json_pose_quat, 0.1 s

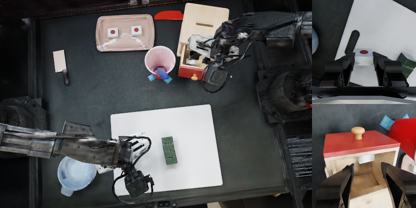R 139 -165 97, 9 28 -95, 25 92 30, 45. L -117 91 84, 1 1 -100, 38 -92 -1, 35. Camera -111 -7 714, 19 -1 -98, -12 -99 -1
{"right": {"position": [0.139, -0.165, 0.097], "rotation": [0.028, 0.130, 0.980, 0.148], "gripper": 0.045}, "left": {"position": [-0.117, 0.091, 0.084], "rotation": [0.006, -0.981, -0.194, -0.006], "gripper": 0.035}}

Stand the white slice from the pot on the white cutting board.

{"right": {"position": [0.140, -0.165, 0.096], "rotation": [0.027, 0.132, 0.980, 0.145], "gripper": 0.046}, "left": {"position": [-0.111, 0.075, 0.084], "rotation": [0.001, -0.990, -0.139, -0.001], "gripper": 0.000}}
